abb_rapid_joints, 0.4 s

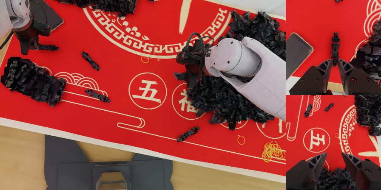R joints -18 -18 -2 -107 25 32 41, 422 -229 128, 28 31 -91, 95 -19 23, 47. L joints 3 -69 48 -43 -43 6 -56, 533 269 29, 0 0 -100, -100 5 0, 21. Camera 139 -4 851, 25 -13 -96, -3 -99 12
T_ROB_R: MoveAbsJ [-18.1,-17.6,-2.0,-107.3,25.1,32.1,41.3], vmax, fine, tool0;
T_ROB_R: g_MoveTo 46.8;
T_ROB_L: MoveAbsJ [3.1,-68.6,48.5,-43.2,-43.2,6.1,-55.5], vmax, fine, tool0;
T_ROB_L: g_MoveTo 21.3;

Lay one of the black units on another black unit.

T_ROB_R: MoveAbsJ [-16.0,-23.5,-4.4,-102.4,17.7,26.4,47.8], vmax, fine, tool0;
T_ROB_R: g_MoveTo 45.5;
T_ROB_L: MoveAbsJ [-0.5,-68.0,49.3,-48.8,-40.8,4.3,-54.9], vmax, fine, tool0;
T_ROB_L: g_MoveTo 7.7;
